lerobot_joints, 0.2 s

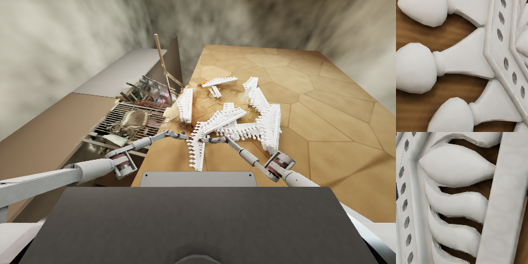R joints 136 -88 -144 -34 61 35 13, 666 -34 30, 42 45 -79, 10 -88 -45, 75. L joints -120 -88 147 -42 -58 29 -3, 694 84 30, 31 -53 -79, -32 -84 45, 78. Torso joints 18. Base. Camera 114 -1 956, 59 0 -81, 0 -100 0
{"right_j1.pos": 135.5, "right_j2.pos": -88.1, "right_j3.pos": -144.3, "right_j4.pos": -34.1, "right_j5.pos": 61.1, "right_j6.pos": 34.6, "right_j7.pos": 13.5, "right_grip.pos": 96, "left_j1.pos": -120.3, "left_j2.pos": -88.4, "left_j3.pos": 147.1, "left_j4.pos": -42.3, "left_j5.pos": -57.9, "left_j6.pos": 29.0, "left_j7.pos": -3.3, "left_grip.pos": 100, "t1.pos": 18.0, "forward.pos": 0.0, "left.pos": 0.0, "turn_left.pos": 0.0}

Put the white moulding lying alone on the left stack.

{"right_j1.pos": 135.9, "right_j2.pos": -88.7, "right_j3.pos": -144.3, "right_j4.pos": -33.5, "right_j5.pos": 60.8, "right_j6.pos": 34.8, "right_j7.pos": 13.8, "right_grip.pos": 97, "left_j1.pos": -120.4, "left_j2.pos": -88.8, "left_j3.pos": 147.2, "left_j4.pos": -42.2, "left_j5.pos": -57.6, "left_j6.pos": 29.4, "left_j7.pos": -3.9, "left_grip.pos": 100, "t1.pos": 18.0, "forward.pos": -0.1, "left.pos": 0.2, "turn_left.pos": 0.0}
